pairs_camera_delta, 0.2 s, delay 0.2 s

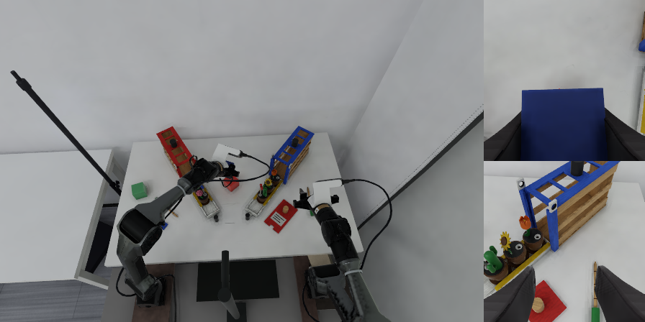R 232 107 894, -9 -36 93, 99 -12 5, 45. L -63 30 1029, 24 0 97, 93 29 -23, 45. Camera 1032, -2 -56 -83

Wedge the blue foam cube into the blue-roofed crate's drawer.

R: position x=+0 y=+0 z=+0 grip=-1 | L: position x=+67 y=+101 z=-38 rotation rx=-5.1 ry=+5.6 rz=+11.3 grip=-1
